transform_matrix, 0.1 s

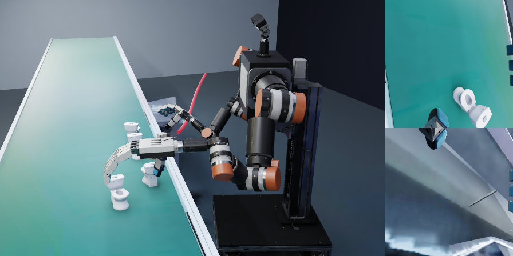R 560 -495 -80, 69 15 -71, -16 99 4, 142, tips -102 -34 149, -164 -200 127, -135 -219 125, -105 -237 123. L 589 716 157, 7 5 -100, 82 57 9, 144, tips -105 35 147, -157 205 127, -126 221 127, -94 233 127. Base. Head 0 34. Camera 444 2109 840, -2 -94 -34, -100 2 0
right matrix: -0.703 -0.162 0.693 0.560 -0.084 0.986 0.145 -0.495 -0.706 0.044 -0.707 -0.080; gripper: 0.142; thumb: -0.102 -0.034 0.149; index: -0.164 -0.200 0.127; middle: -0.135 -0.219 0.125; ring: -0.105 -0.237 0.123
left matrix: -0.574 0.816 0.070 0.589 0.819 0.572 0.053 0.716 0.003 0.088 -0.996 0.157; gripper: 0.144; thumb: -0.105 0.035 0.147; index: -0.157 0.205 0.127; middle: -0.126 0.221 0.127; ring: -0.094 0.233 0.127
base: 0.000 0.000 0.000
head: 0.000 0.588

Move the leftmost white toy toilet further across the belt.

right matrix: -0.703 -0.161 0.692 0.560 -0.084 0.986 0.145 -0.495 -0.706 0.044 -0.707 -0.080
left matrix: -0.574 0.816 0.069 0.589 0.819 0.572 0.052 0.716 0.003 0.087 -0.996 0.157; thumb: -0.104 0.036 0.147; middle: -0.127 0.221 0.126
base: 0.009 -0.005 -0.012
